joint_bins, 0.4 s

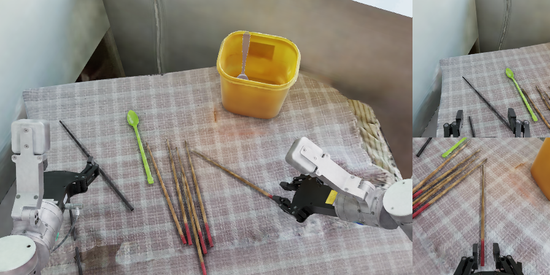R joints 28 60 -61 -111 50 30 4, 398 -130 52, 45 53 -72, 78 -63 3, 22. L joints 5 23 1 -125 -33 62 13, 468 241 146, 81 -9 -58, -13 -99 -3, 70. Camera 140 52 853, 44 -6 -90, -14 -99 0

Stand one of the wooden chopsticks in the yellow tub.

124 127 130 127 133 129 123 84 128 128 128 128 128 128 128 255
